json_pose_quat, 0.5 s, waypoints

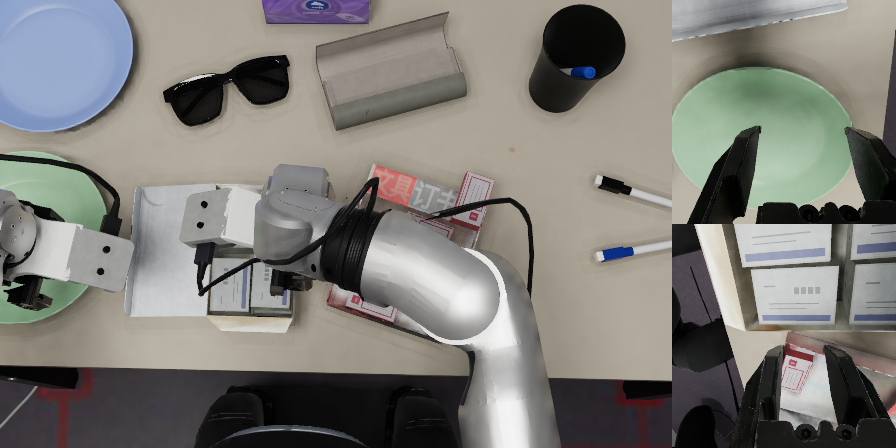R 253 29 76, -13 0 -99, 99 -8 -13, 27. L 247 272 79, -1 0 -100, -99 17 1, 57. Camera 94 -10 905, 24 1 -97, 3 -100 0
{"right": {"position": [0.253, 0.029, 0.076], "rotation": [0.043, -0.732, -0.678, 0.046], "gripper": 0.027}, "left": {"position": [0.247, 0.272, 0.079], "rotation": [0.004, 0.646, -0.763, -0.004], "gripper": 0.057}}

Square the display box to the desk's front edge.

{"right": {"position": [0.211, -0.070, 0.066], "rotation": [-0.001, -0.802, -0.597, 0.001], "gripper": 0.026}}
